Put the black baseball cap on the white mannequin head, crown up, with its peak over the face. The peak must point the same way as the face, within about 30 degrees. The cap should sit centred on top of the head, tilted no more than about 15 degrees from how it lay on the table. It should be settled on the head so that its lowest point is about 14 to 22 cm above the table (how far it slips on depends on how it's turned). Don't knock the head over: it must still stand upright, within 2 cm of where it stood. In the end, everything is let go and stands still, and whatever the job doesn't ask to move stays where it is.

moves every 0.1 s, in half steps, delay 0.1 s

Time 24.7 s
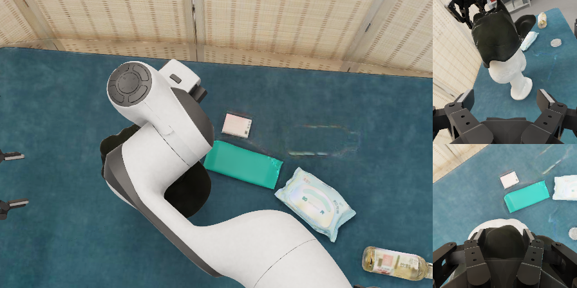C573 R481751337513598514577499436052e544680232 L404753310583550526504542409085e402692188

R525544530502500502490
R525558532
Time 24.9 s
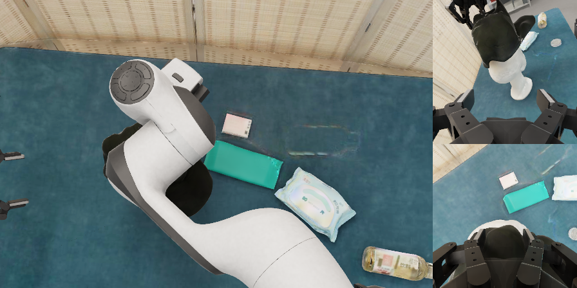C573 R482753338514598513576498435052e544680233 L404753310583550526504542409085e402692188

R523566530
R514570519502496504490
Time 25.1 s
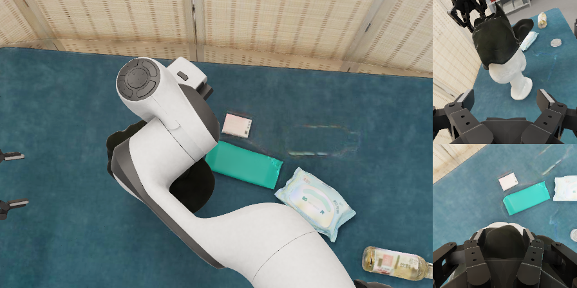C573 R483756340513598513576499435052e544681234 L404753310583550526504542409085e402692188

R505570508504496504490
R502552502504496504490
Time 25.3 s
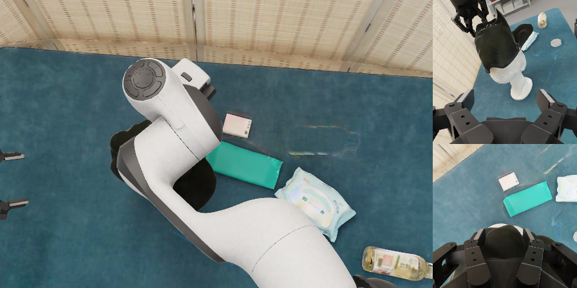C573 R484761341513598513575499434052e543681235 L404753310583550526504542409085e402692188

R504542496504502502490
R505532492504510502490
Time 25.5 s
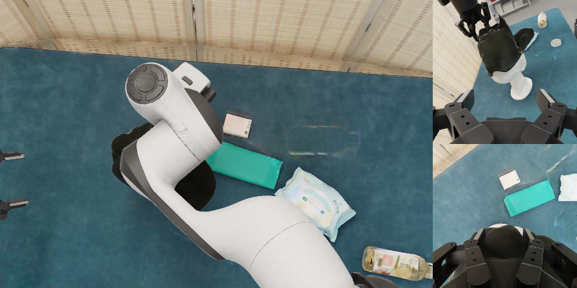C573 R484766341512598512576499435052e543681236 L404753310583550526504542409085e402692188

R507532491506516502490
R505532492506518502490
